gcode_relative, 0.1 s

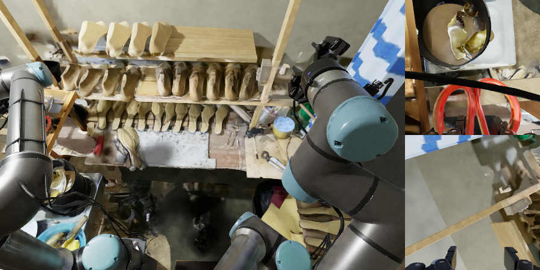R 372 -252 689, 93 -8 -35, -28 47 -84, 59. L 442 666 312, 0 0 -100, 15 99 0, 36. Camera -91 -33 1047, 56 4 -83, 4 -100 -1

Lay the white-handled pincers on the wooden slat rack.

T1 G91 G1 X0.0 Y0.0 Z0.0 A0.0 B0.0 C0.0 S59.5
T2 G91 G1 X-0.8 Y-1.9 Z13.0 A-0.1 B-0.3 C0.0 S44.4
